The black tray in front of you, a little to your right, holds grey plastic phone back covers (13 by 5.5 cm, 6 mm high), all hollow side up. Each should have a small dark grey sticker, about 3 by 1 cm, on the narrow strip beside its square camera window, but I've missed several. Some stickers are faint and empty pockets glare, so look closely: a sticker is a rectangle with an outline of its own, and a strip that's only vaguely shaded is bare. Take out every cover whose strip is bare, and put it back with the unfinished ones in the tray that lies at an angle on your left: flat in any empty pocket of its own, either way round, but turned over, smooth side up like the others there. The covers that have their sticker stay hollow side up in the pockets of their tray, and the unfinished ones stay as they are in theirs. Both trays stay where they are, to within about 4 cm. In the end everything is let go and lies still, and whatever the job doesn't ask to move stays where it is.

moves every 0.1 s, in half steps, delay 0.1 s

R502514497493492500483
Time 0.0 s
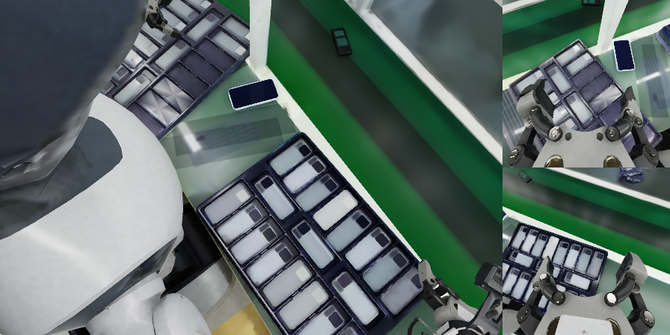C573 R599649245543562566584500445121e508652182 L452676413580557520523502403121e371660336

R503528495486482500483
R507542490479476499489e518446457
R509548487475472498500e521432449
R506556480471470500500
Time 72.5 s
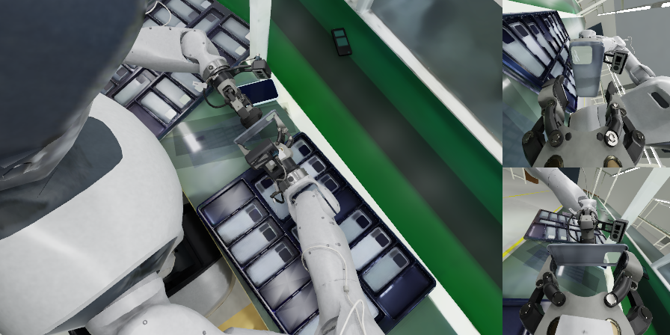C573 R503671333445499583578465552111e540631213 L502672332558501419472406479070e394649372

R494500513500500500509 L507502486499500502489
R492498512500500500509 L507500486499500502489
R496500507500500500509 L502502489500502500474
R496500502500500500509 L500502493500502500480e501508491
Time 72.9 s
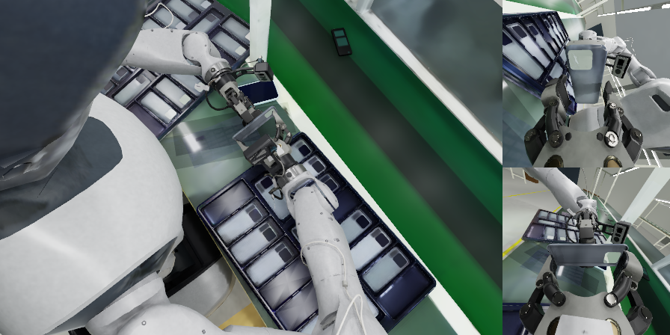C573 R502671335445499583578465552111e540631215 L503672330558501419473406479057e395650371

R497500501500500500509 L499504497500500500488
R497502501500500500509 L499502497500500500489
R497500501500498500509 L498502496499502502489
R497500501502498501509 L498502496499502502489
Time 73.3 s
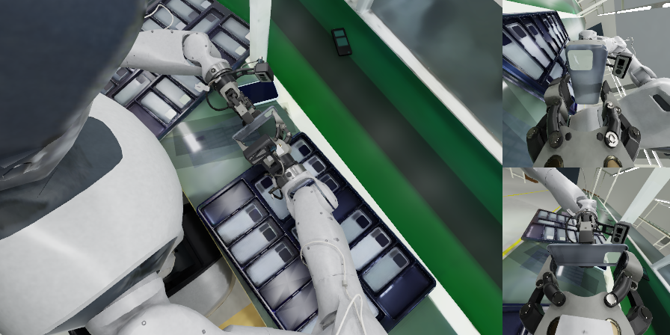C573 R502671335445499583578465551111e540631215 L503672330558501419472406479052e395651370

R497500501500500500509
R497500501500500500509 L499502497
R500500500500500500509
R500500500500500500509
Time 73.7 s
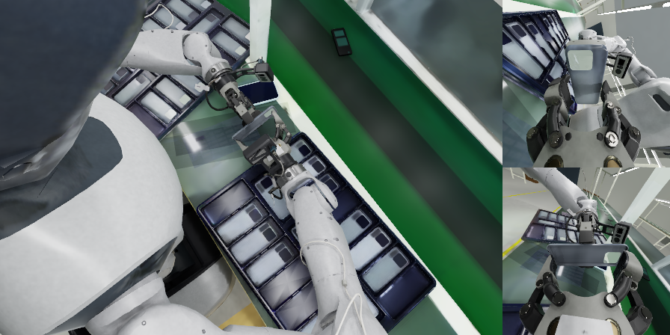C573 R502671335445499583578465552111e540632215 L503672330558501418473406479052e395651370

R500498500500500500509
R500500500500500500492
R500500500500500500492
R500498500500500500495
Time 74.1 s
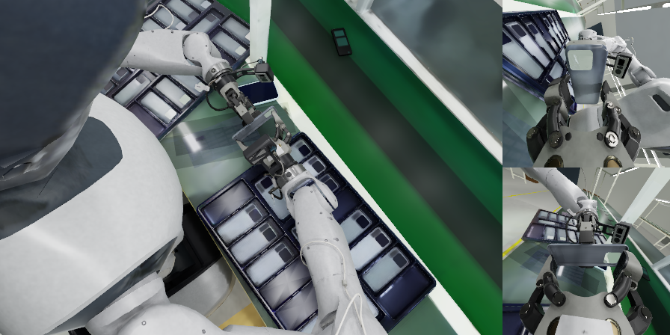C573 R502672335445499583578465552109e540632215 L503672330558501418473406479052e395651370

R500498500
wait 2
R506498494 L489502510
R512498486 L479502525
R523500472499504502500 L462508540513502502490
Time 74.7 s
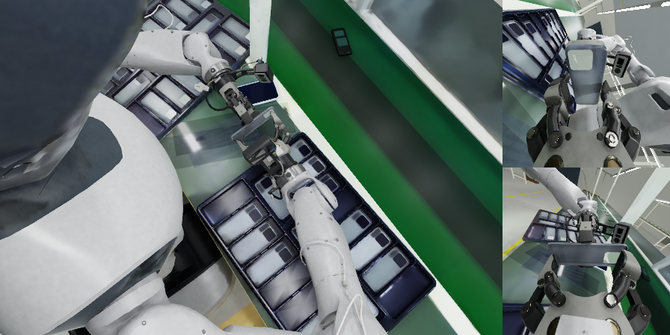C573 R502671334444499583578465552106e540631214 L502672330557500418472406480052e394650371

R535502461496508502500 L450512551524506504490
R537502458493510503500 L442510548529510503490
R537498458491514503500 L441512543534512503490
R538498456490514505500 L438514536536514504490
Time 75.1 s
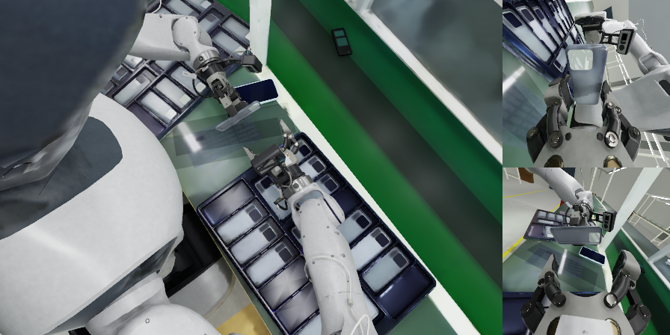C573 R508670328449500586582468548105e539629207 L491675337551515415473410467052e389643375

R538498456491514503500 L438514533534514503490
R542498458491516503516 L435516529534514503490
R539496459491516503516e482488443 L435518527536514504490
R541496460491514503510e480488444 L434518524536514504490
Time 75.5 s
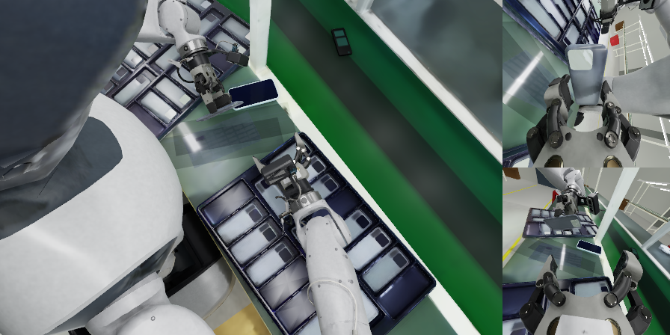C573 R515669321458504591587473541114e538625196 L477679342540537416470419449052e382634380

R541494460490514505500 L435516522534514503490
R541494460490516505500 L435518519534514503490
R541492460491516503500 L434520517536514504490
R541492460491514503500 L432520516536514504490
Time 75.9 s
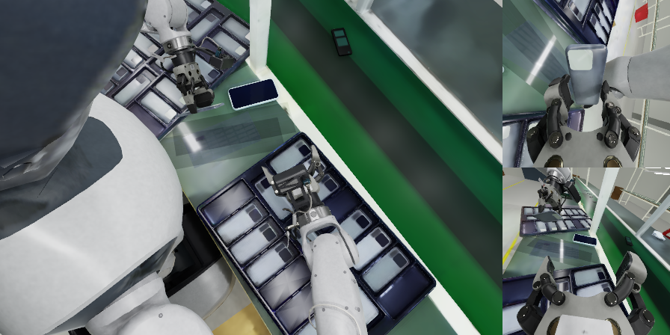C573 R523667313468509594592479533120e534621187 L464684345530558424466433434052e375623382

R541492462492514505500 L434520514534514503490
R541492462493516503500 L432520513533514505490
R541492462491516503500 L432522513534516506490
R542490461491514503500 L432524513534516506490
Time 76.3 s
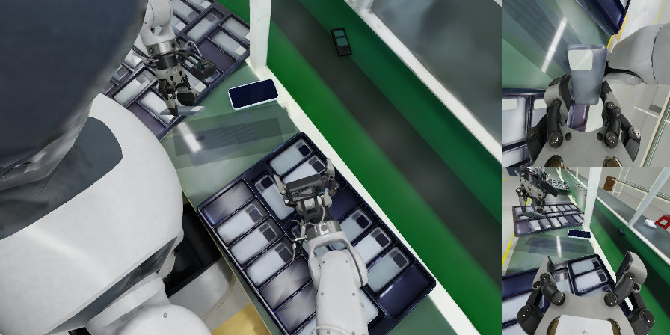C573 R531666306477514596596484525120e530617179 L450690347521576438460449424052e370608383

R542488461491514503500 L434522509533516505490
R544490462491516503500 L431524507533516505490
R541488462492514502500 L431526507534516506490
R541490462491514503500 L429528506533516507490
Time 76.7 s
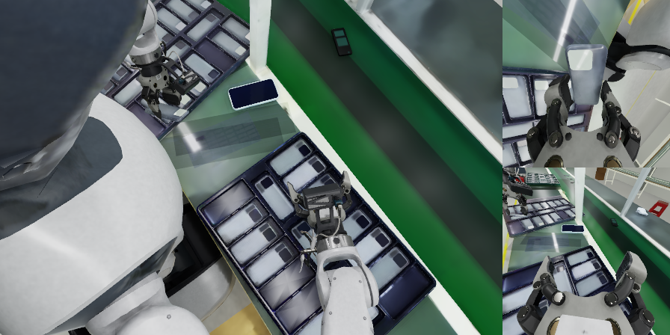C573 R539663300487519597598488516120e525613173 L437696350513589457452468418052e369591383

R543490464491516503500 L432526506532516506490e520440499
R540488464493514503500 L436528506530516505490e519454500
R536488466493512503500 L439526506528516504490
R527494477494510501500 L458518501518510505490
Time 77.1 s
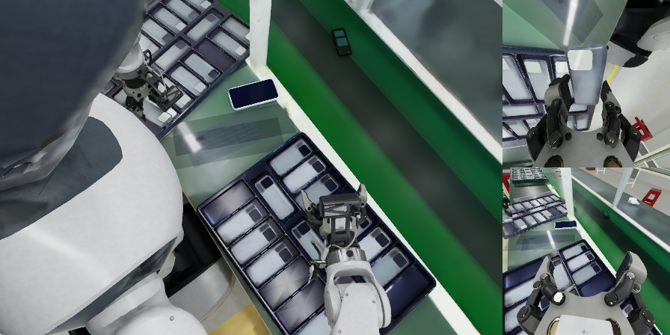C573 R547661293496525597599492507120e521610168 L423703352507598479444487418052e372582383

R523494479494508501500 L467516503514508504490
R523494479493508503500 L476516508516508501490
R525492480496508502500 L475516502513506502490
R513496487 L486508500506502502490
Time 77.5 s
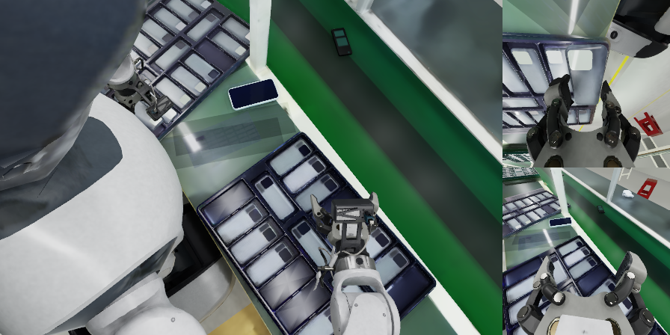C573 R552660289501528596600493501120e518608165 L417706353504599491439495421052e373581383

R509500489497504501500 L492506502503502502490
R510500488 L493506507507504500490
R512496489497504501500 L494508506507504500490
R512498489 L491508503
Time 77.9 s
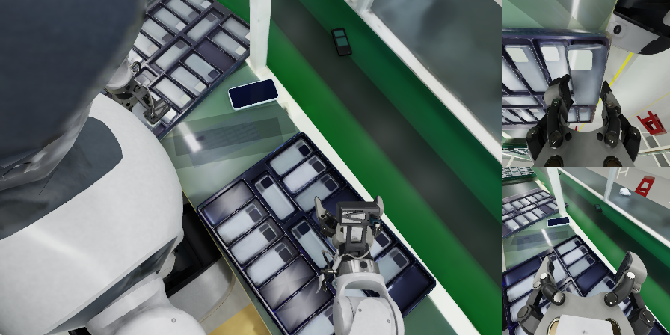C573 R554659288503530595600494499120e517608164 L415708354503600495438498422052e373583384

R511498490497504501500 L494508506504502501490
R511500490 L493508510507502500490
R509498489497504501500 L495508508507502500490
R510498488 L496508507506504502490
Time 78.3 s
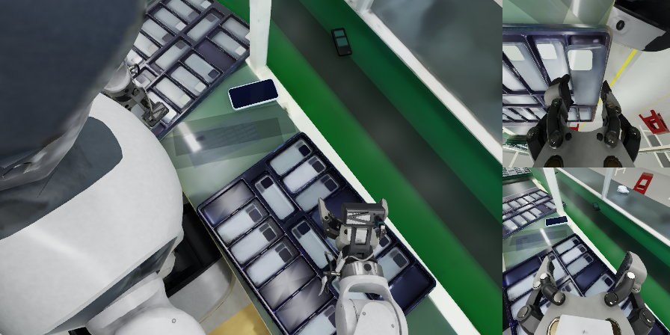C573 R556659286505531595600495496120e516607163 L413710355503600499436501423052e372585384

R508498491 L499506504
R505500496 L502502504
R505502496 L502500508
R503502495 L502498508
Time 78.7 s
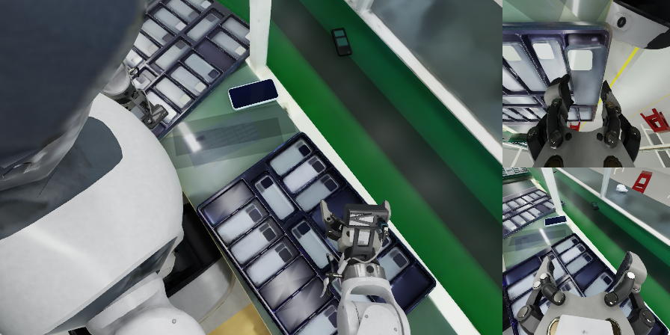C573 R557658286506531595600495496120e515607163 L412711354502600500436501424052e372586384

R503504495 L502498508
R502504497 L503500507
R502502497 L504500505
hold
hold
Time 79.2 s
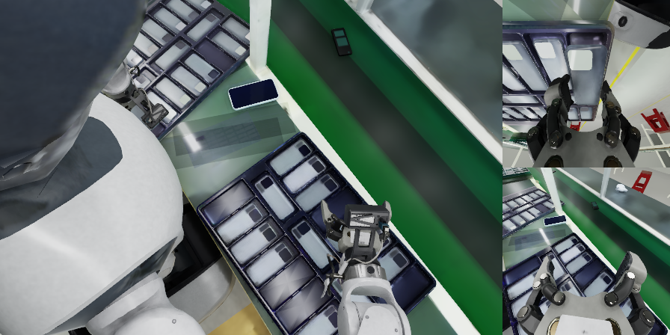C573 R557658285506532595600495495120e515607163 L413711355502600500435502424052e372587384

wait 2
L499516502
L499532502
L498538499
L498536499498498499490
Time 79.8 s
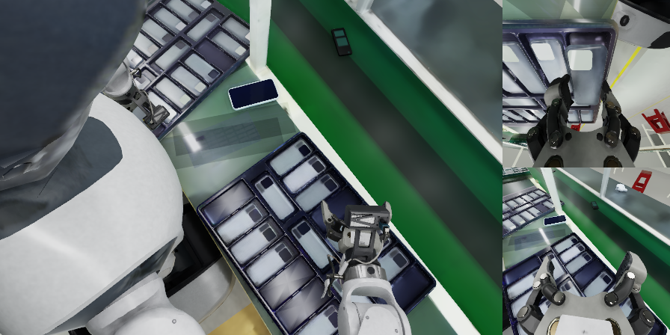C573 R557658285506532595600495495120e515607163 L412715356502600501435502424052e370591384

L498528499
L499520497
L499512497
L499508497
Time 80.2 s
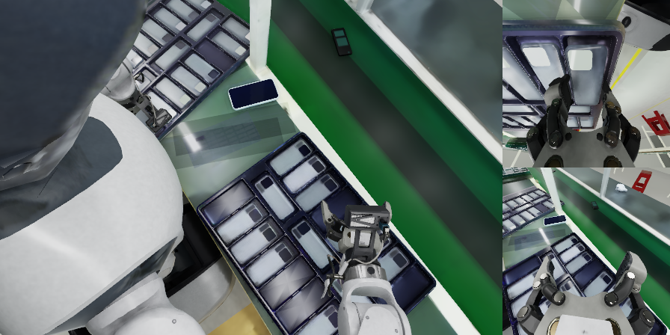C573 R557658285506532595600495495120e515607163 L413720356503600500436502423052e368597383

L498504499500500500514
L498502499500500500511
L498500499500500500507
hold
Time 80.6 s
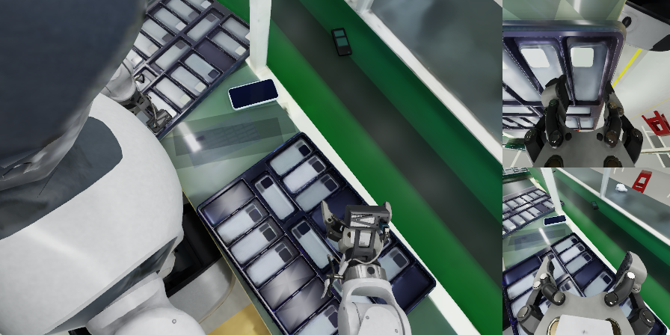C573 R557658285506532595600495495120e515607163 L413720356503600500436502423061e368598383

L497490498
L498480499
L499460497500500500509
L501444498500500500509
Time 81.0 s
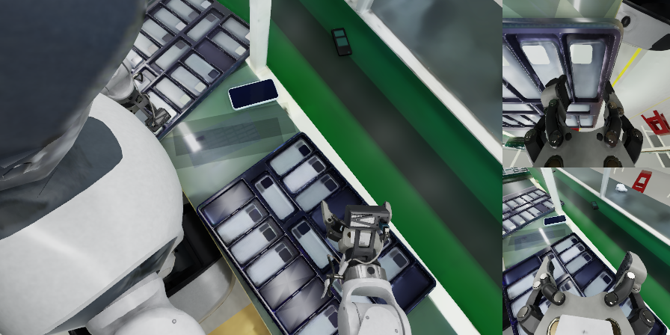C573 R557658285506532595600495495120e515607163 L412717356502600500436502423063e369594384

L500462500500502500506
L502488501
hold
hold
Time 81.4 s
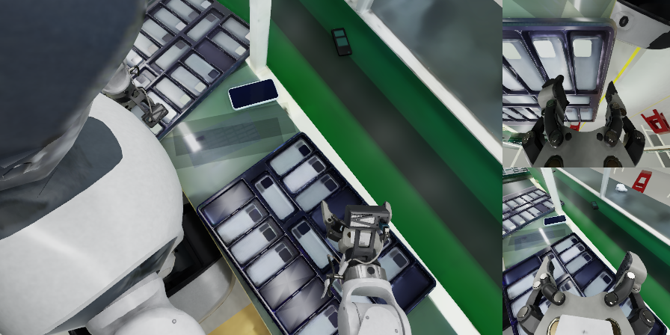C573 R557658285506532595600495495120e515607163 L412712356503600500436502423070e372586384

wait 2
L507486507500500500540
L511476517500500500540
L520458535503500499537
L525446542503500499519
